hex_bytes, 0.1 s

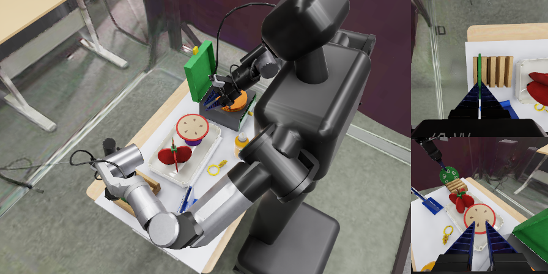R 4 971 783, -78 58 -25, -30 0 95, 26. L -294 1039 452, -23 96 15, 54 0 84, 6. Camera 1182, 0 84 55, 100 0 0

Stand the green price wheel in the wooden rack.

800800800800800800BEA7FD7FB803800800800FFF
